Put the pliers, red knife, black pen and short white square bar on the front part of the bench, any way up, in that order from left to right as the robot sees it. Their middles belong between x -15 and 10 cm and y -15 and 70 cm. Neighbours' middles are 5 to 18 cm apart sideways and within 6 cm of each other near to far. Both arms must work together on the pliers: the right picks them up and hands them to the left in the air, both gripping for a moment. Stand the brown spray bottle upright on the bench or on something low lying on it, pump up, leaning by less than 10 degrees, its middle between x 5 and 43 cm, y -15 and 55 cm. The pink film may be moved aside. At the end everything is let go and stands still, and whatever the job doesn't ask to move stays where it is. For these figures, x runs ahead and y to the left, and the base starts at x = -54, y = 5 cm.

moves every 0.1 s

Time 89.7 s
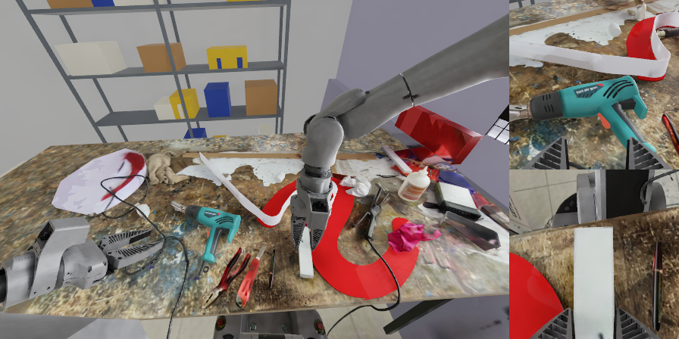C538 R529631319503598480401505512034e598508309 L427613323548560564580500440050e392527186 E500539

R473546496e477538517
R489546496e490538508
R499537497
R498527498
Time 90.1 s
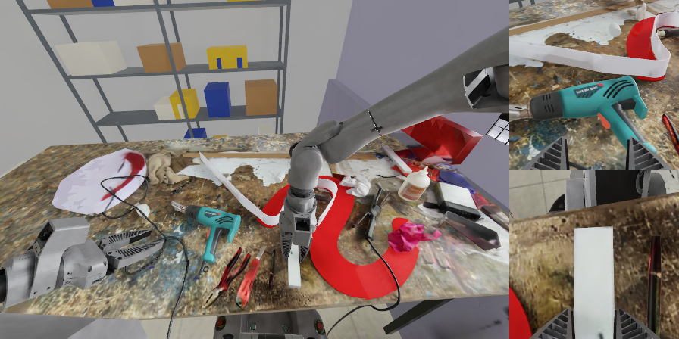C538 R525646318503598479401506512034e592520313 L427613323548560564580500440050e392527186 E500539

R498520499
R498517499
R499511500
R499505500
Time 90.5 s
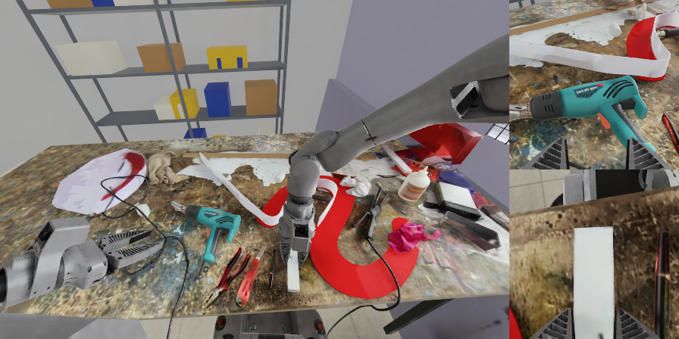C538 R525651318503598479401506512034e591523314 L427613323548560564580500440050e392527186 E500539

R499502501500501500516
R499502501501501500516
R499502501500501500515
R499501501500500501505
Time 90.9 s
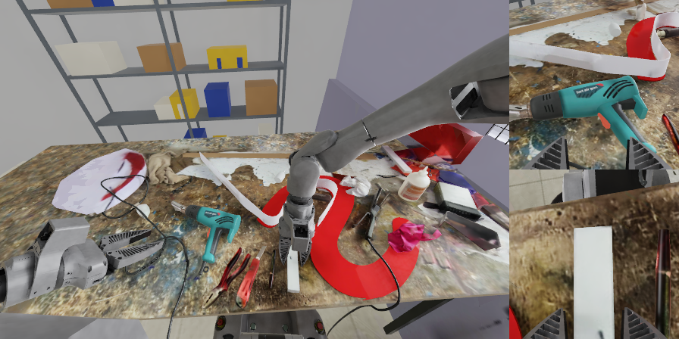C538 R525652318503598479401506513048e591523314 L427613323548560564580500440050e392527186 E500539

hold
hold
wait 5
R500490499
R500481499
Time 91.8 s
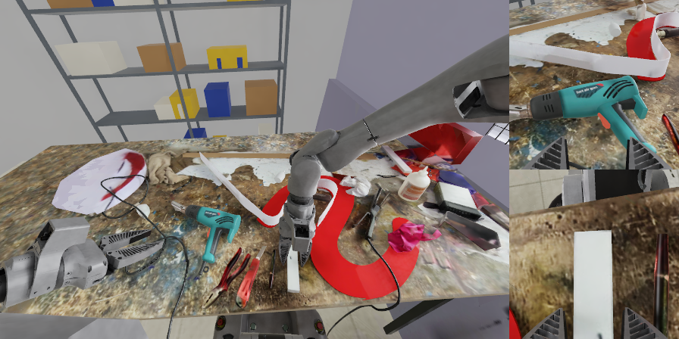C538 R525650317502598479401505512048e592522313 L427613323548560564580500440050e392527186 E500539

R499463503501501499500
R499449504501502499500
R505449518505513499500
R511455530509522499500e527472483
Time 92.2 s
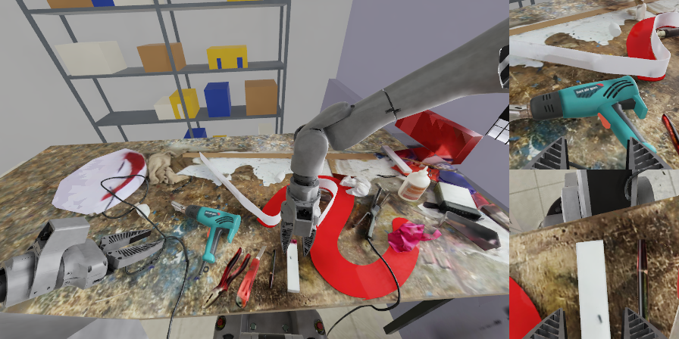C538 R525633319502598482403506523048e596512311 L427613323548560564580500440050e392527186 E500539

R516471535510527497500e524482484
R516485535510529497500
R518494535509530495500
R518497534508530495500
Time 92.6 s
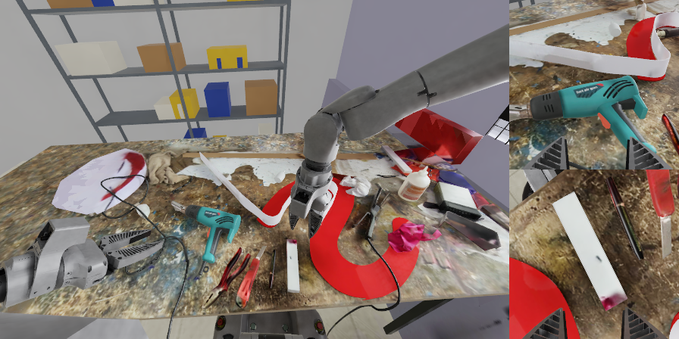C538 R531628332503600493420506560048e602508306 L427613323548560564580500440050e392527186 E500539

R518498534508529494500
R517498533508529493500
R517499532507529492500
R519501531506529491500e480515514
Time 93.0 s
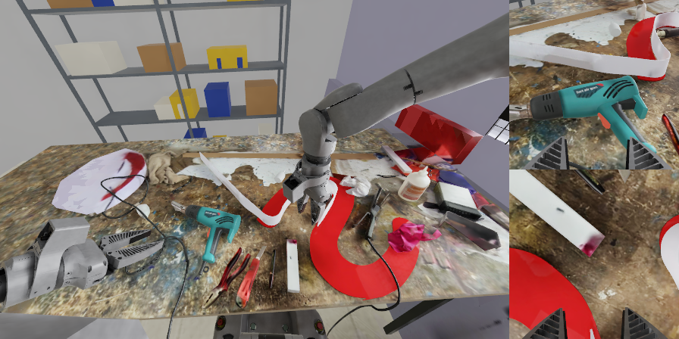C538 R536628346511599501451505587048e597509310 L427613323548560564580500440050e392527186 E500539

R519501531504529491500e476519515
R520504526502530491500
R518503527502529490500
R518502527501529490500
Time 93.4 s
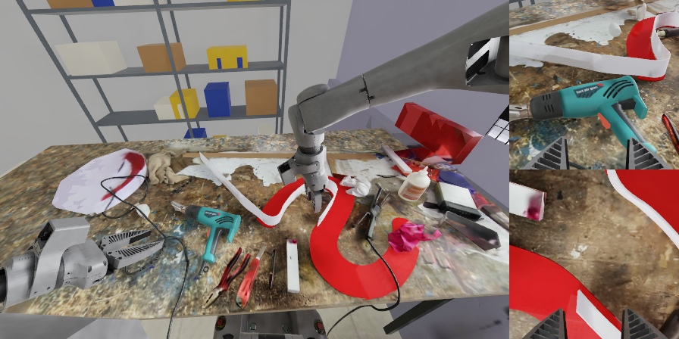C538 R543629359524597497491505599048e585516316 L427613323548560564580500440050e392527186 E500539

R516502526500528491500
R514503524500527491500
R513506520499524492500
R511509517499521493500e452520503
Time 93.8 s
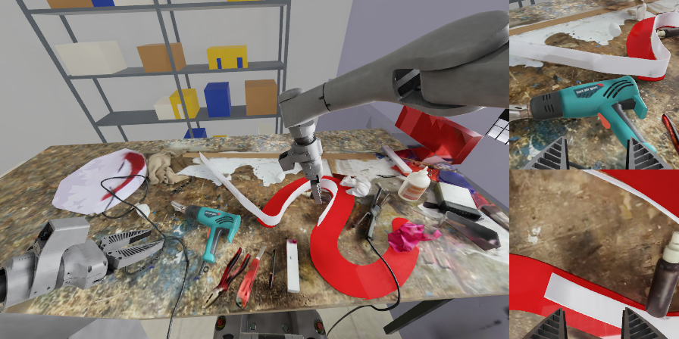C538 R550631370533593486528505596048e569523320 L427613323548560564580500440050e392527186 E500539

R507513511499513496500e464516500
R498513507500506499500
R498509501
R498504498
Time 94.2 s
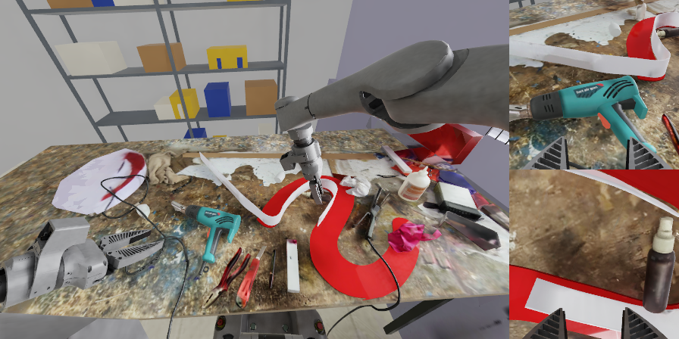C538 R552635373534592482537504593048e561528320 L427613323548560564580500440050e392527186 E500539

R499500498
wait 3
B505500500
B510500500
B515500500
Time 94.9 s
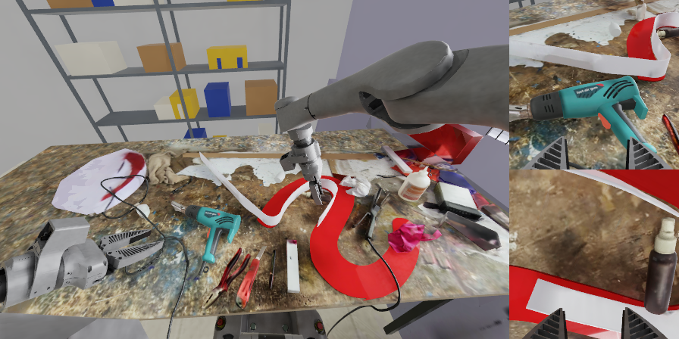C538 R551635373534592482537505593048e561528321 L427613323548560564580500440050e392527187 E500539

B519500500
B521500500
B522500500
B523500500
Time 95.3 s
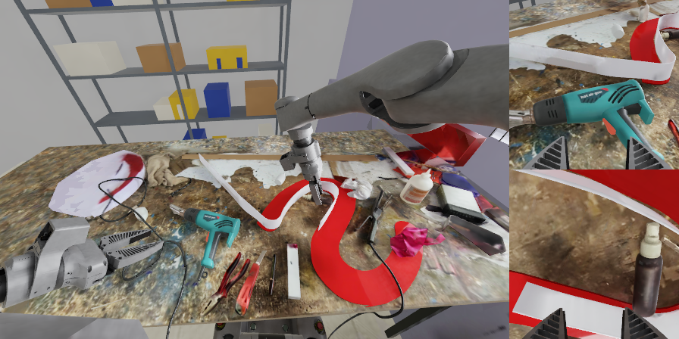C539 R556640369534592482536505593048e566533316 L432617318548560564580500440050e397532182 E500539

B523500500
B523500500
B523500500
B523500500
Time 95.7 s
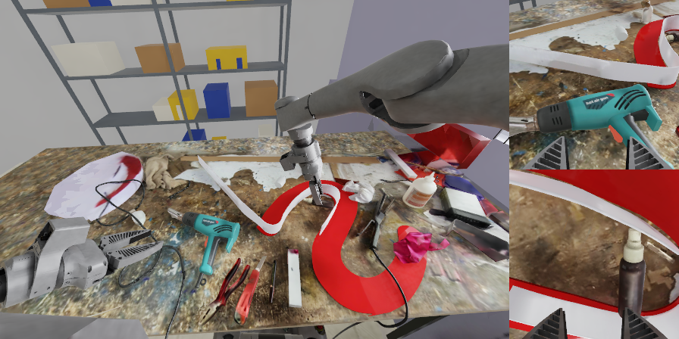C539 R554637371534592483535505593048e564531319 L431615319547560565581500441050e397529182 E500539

B523500500
B523500500
B522500500
B522500500
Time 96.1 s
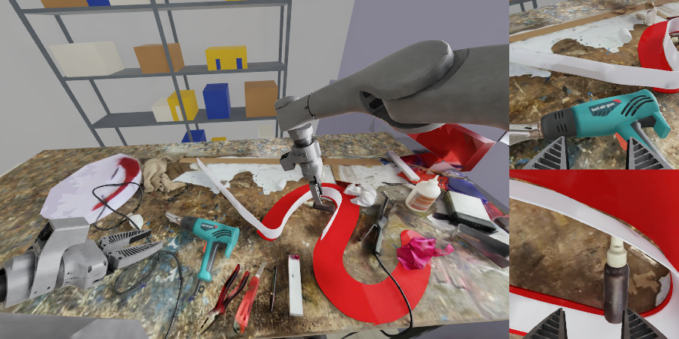C538 R554638374534592482537505593048e564531321 L430616324548560564580500440050e395530187 E500539

B522500500
B523500500
B518500500
B513500500
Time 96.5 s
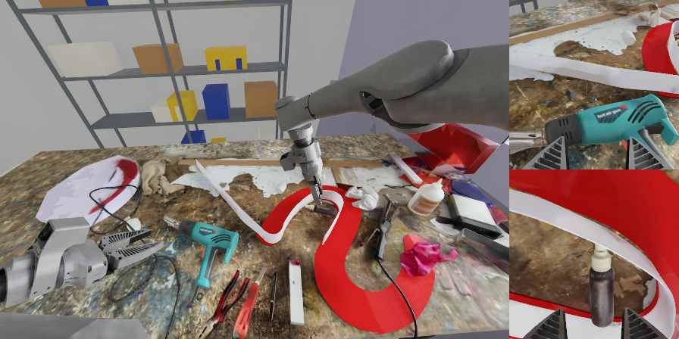C538 R556638376534592482537505593048e565531323 L431616326548560564580500440050e396530190 E500539

B508500500
hold
hold
hold
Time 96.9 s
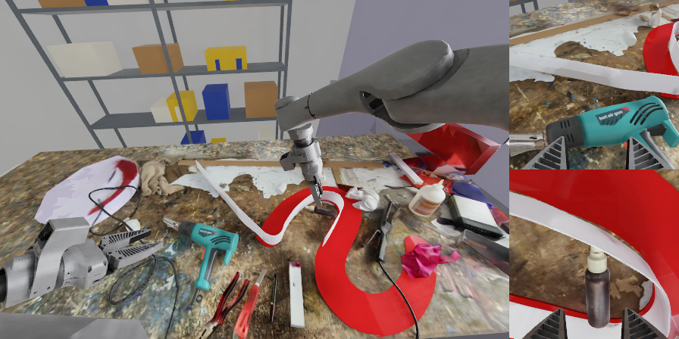C538 R556638376534592482537505593048e565532323 L431616326548560564580500440050e396530190 E500539

hold
R498507503500498499500
R497514506500497499500
R500519504500497500500
R504520500
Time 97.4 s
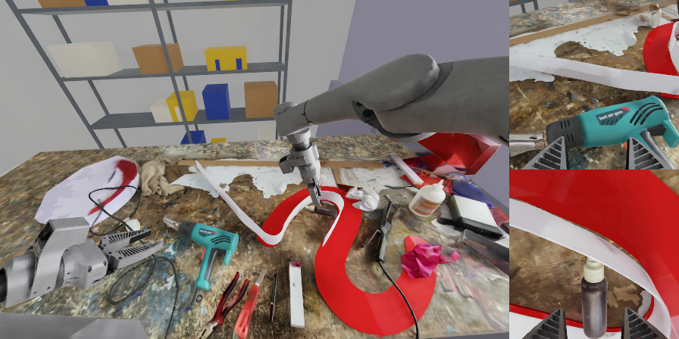C538 R555643377534592483536504593048e563535323 L431616326548560564580500440050e396530190 E500539

R507519499
R507519498e499506499
R506519499e498506499
R504517502
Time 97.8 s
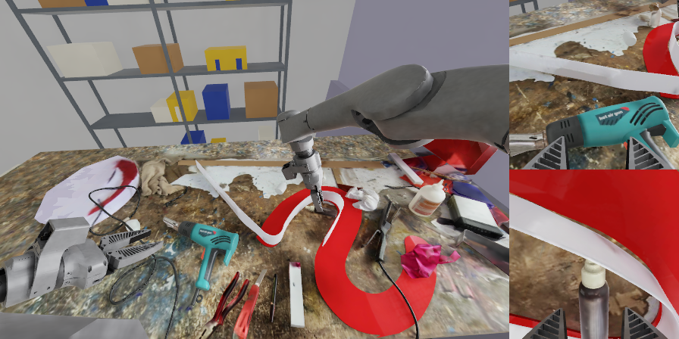C538 R558648376534592483536504593048e564537322 L431616326549560564580500440050e396530190 E500539

R505519499
R506520497
R506518498
R505516498
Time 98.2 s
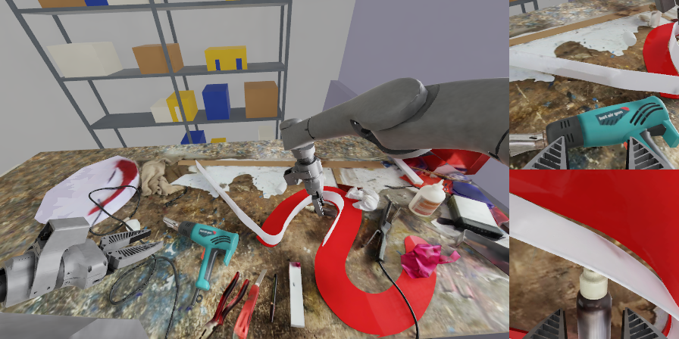C538 R561655375534592483535504593048e564542321 L431616326549560564580500440050e396530190 E500539

R503510500
R501505500
R500503501500499500460
R500503501500499500460
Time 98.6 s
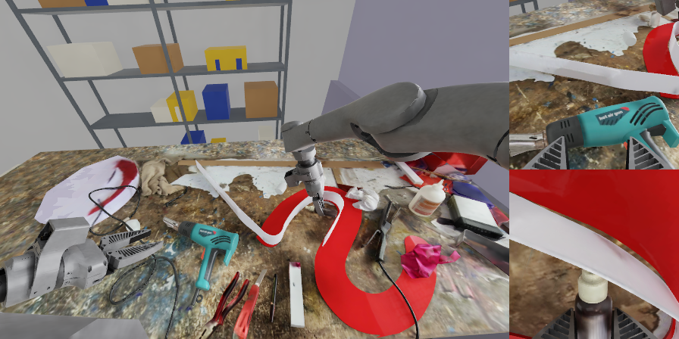C538 R561657375534592483536504593030e564543321 L431616326548560564580500440050e396530190 E500539

R500502501500499500471
R500502501500499500472
R500502501500499500472
hold
R500495500
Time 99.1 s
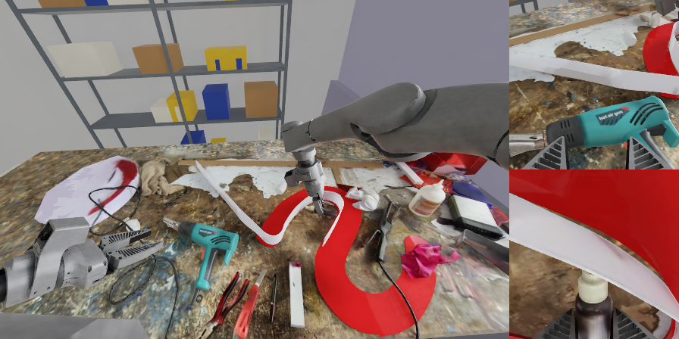C538 R561657375534592483535505593029e565542321 L431616326548560564580500440050e396530190 E500539

R500487500
R500476502
R500470504
R500474503
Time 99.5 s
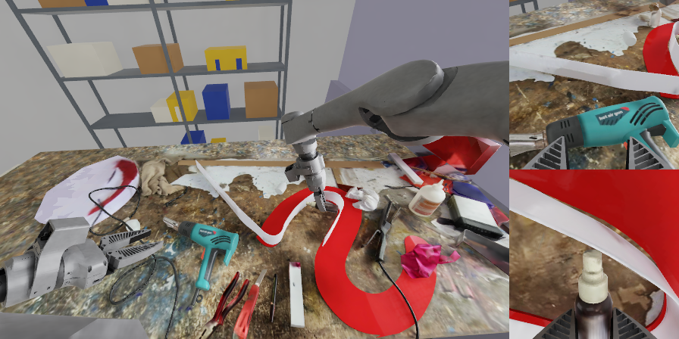C538 R561649375535592483534505594029e567536323 L431616326549560564580500440050e396530190 E500539

R500481502
R500490501
R500496501e497493501
Re496495501
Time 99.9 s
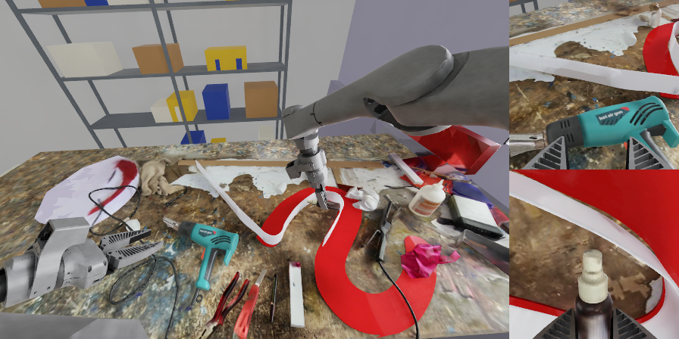C538 R561646374534592482536505593029e568532323 L431616326549560564580500440050e396530190 E500539

R498497505
R499498504
R500499503
R500499502
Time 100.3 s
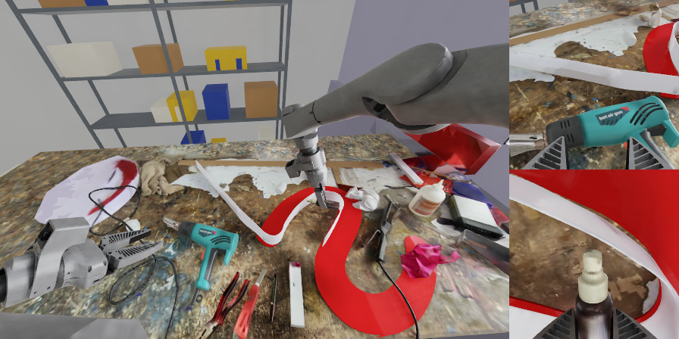C538 R561645375534592483535505594029e567531323 L431616326549560564580500440050e396530190 E500539

hold
hold
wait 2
R500491500
R500482499
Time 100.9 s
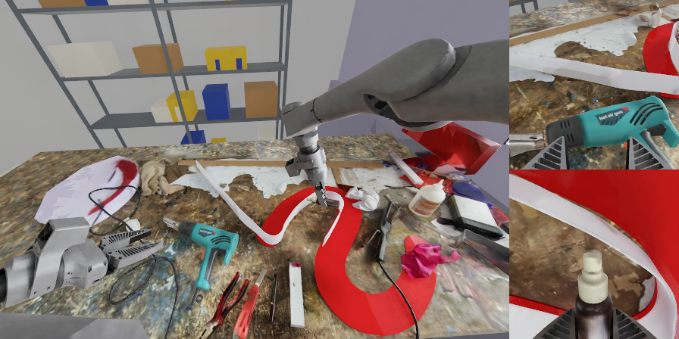C538 R561643375534592483534504594029e569528323 L431616326549560564580500440050e396530190 E500539

R494467500501500504490
R488456499502501508490
R477462503506503517490
R467474504508504524490
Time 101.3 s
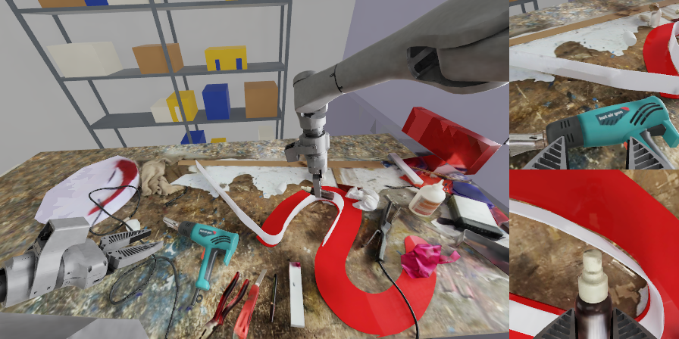C538 R551629376517598489534505594029e580517321 L431616326548560564580500440050e396530190 E500539

R467486501508505527490
R465494501509504528490
R464498500509504528490
R463501498508504528490
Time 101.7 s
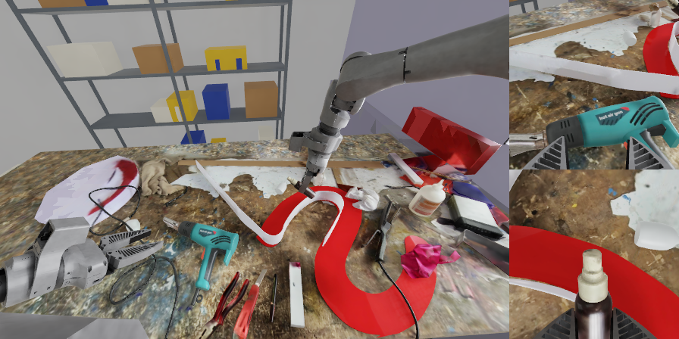C538 R535624378478597504536504593028e604519311 L431616326548560564580500440050e396530190 E500539

R462501498508504528490
R461501497509504528490
R461501497509503528490
R460501497509503528490
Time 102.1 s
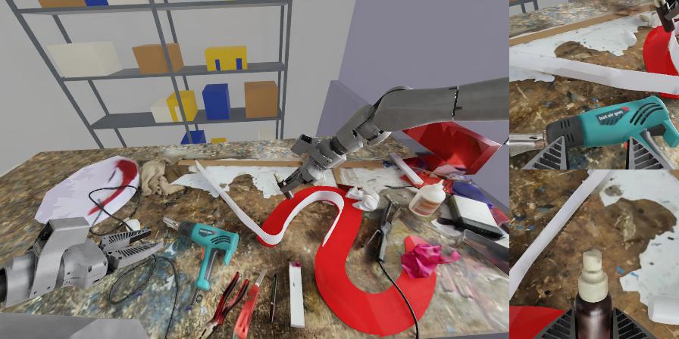C538 R519621379443580520538504592028e619532297 L431616326548560564580500440050e396530190 E500539

R461502499510503527490e520547464
R461504497510503527490e512549468
R464520492509503526490
R463525494509503526490
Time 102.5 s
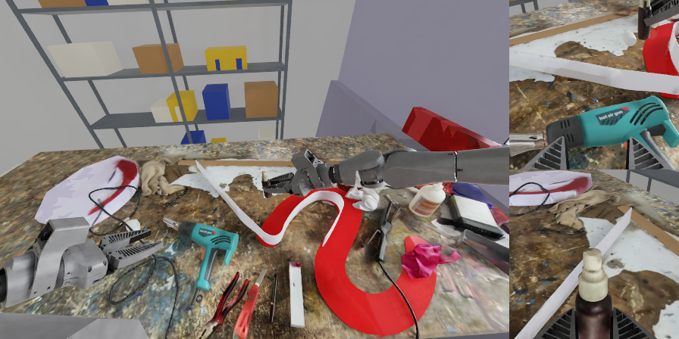C538 R504621381420548535541502591028e622549287 L431616326549560564580500440050e396530190 E500539

R476537494505502516490
R489549492501501506490
R495540495
R497529496e488522497
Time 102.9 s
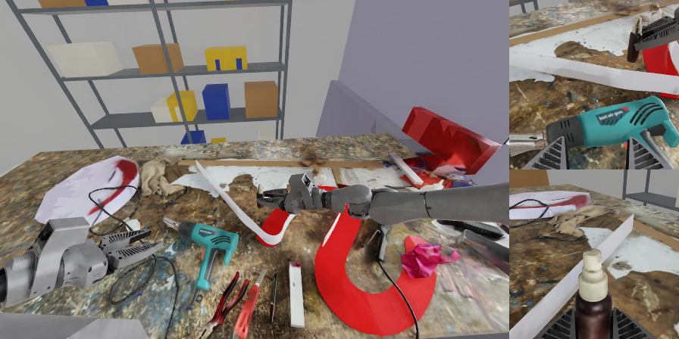C538 R500635380416539538542503590028e616563286 L431616326549560564580500440050e396530190 E500539

R498520498e491518496
R499522494
R499513495
R499504497
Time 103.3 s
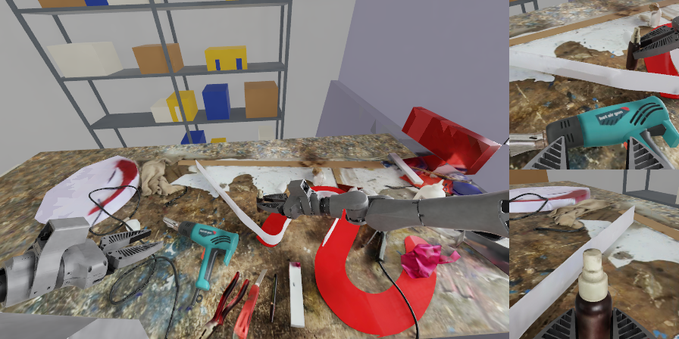C538 R500641379416539538543503590028e614567285 L431616326549560564580500440050e396530190 E500539

R499501499500499500520
R499501499500499500520
R499500499500499500519
R499501498500499500505
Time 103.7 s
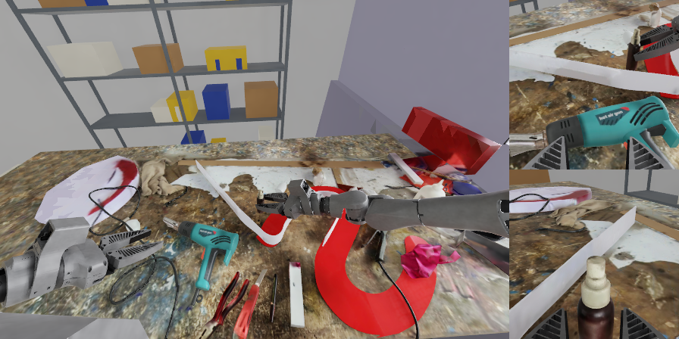C538 R500641379416539537542503591046e614567285 L431616326549560564580500440050e396530190 E500539

hold
hold
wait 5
R508496497
R515493494500501501500
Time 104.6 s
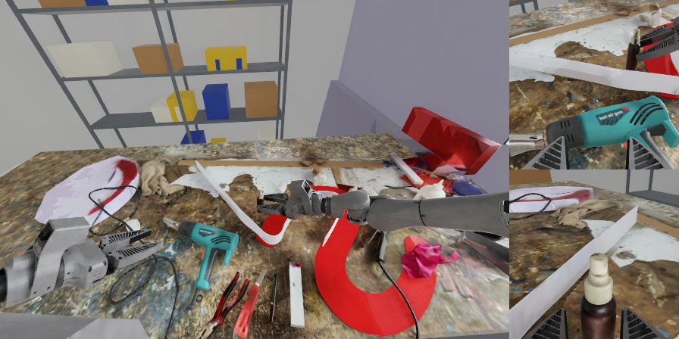C538 R501640378415538537541503591046e615566284 L431616326549560564580500440050e396530190 E500539

R528485489
R536480484
R543468484501501500516
R546459483501501500516
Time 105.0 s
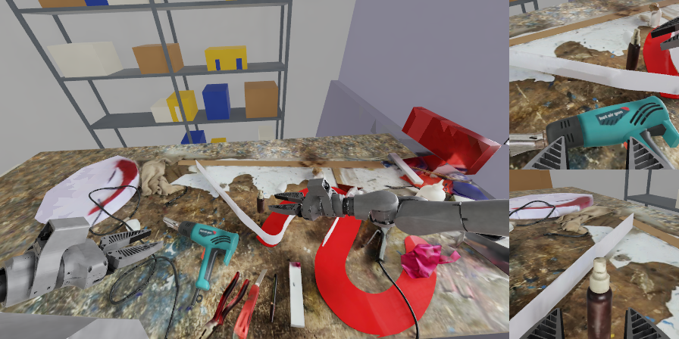C538 R514630370415537537542504591056e625558275 L431616326548560564580500440050e396530190 E500539

R540459487500501500522
R533464491500501499515
R523474494500501499513
R516482497500501500508
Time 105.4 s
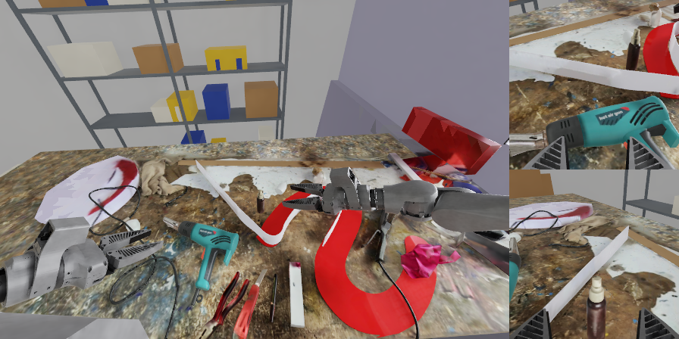C538 R525618365415537538542503591077e631550264 L431616326549560564580500440050e396530190 E500539

R508492499500501500505
R504497501
R501499502
R501499502
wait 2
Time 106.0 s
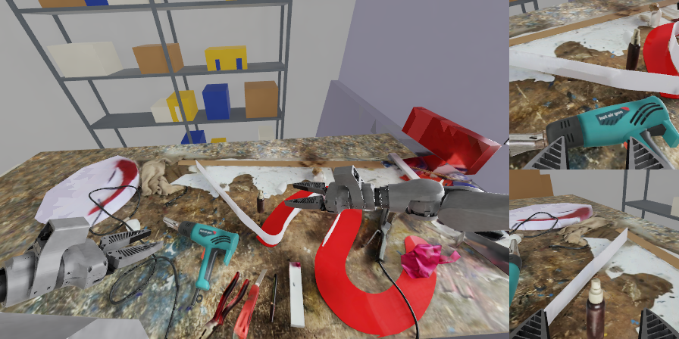C538 R526616365415537538542503591079e632548263 L431616326549560564580500440050e396530190 E500539

hold
hold
hold
hold
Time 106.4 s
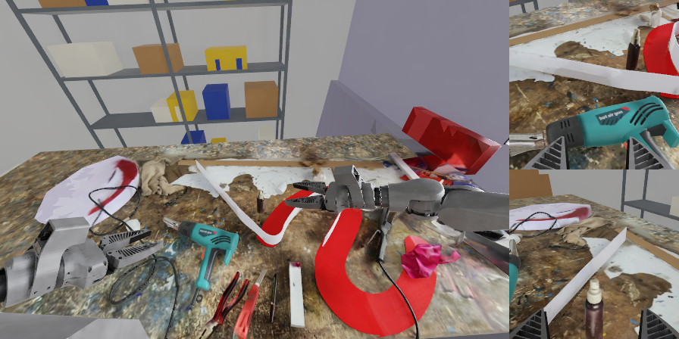C538 R526616365415537538542503591079e632548262 L431616326549560564580500440050e396530190 E500539

hold
hold
hold
hold
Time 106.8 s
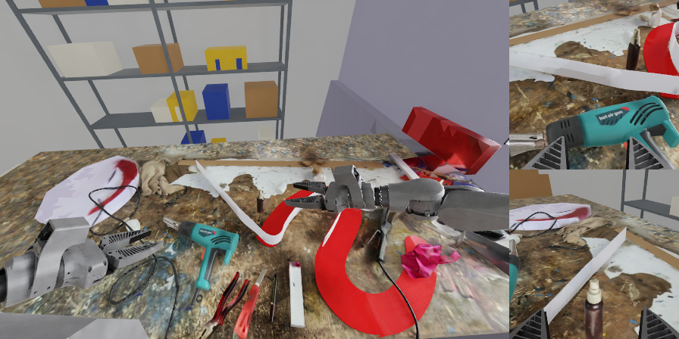C538 R526616365416537538542503591079e632548262 L431616326549560564580500440050e396530190 E500539

hold
hold
hold
hold
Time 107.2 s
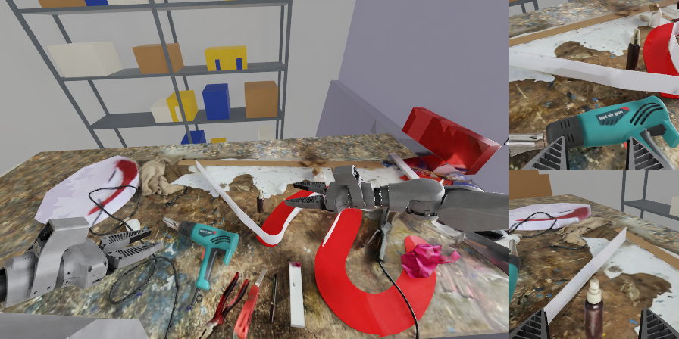C538 R526616365416537538542503591079e632548262 L431616326549560564580500440050e396530190 E500539

done
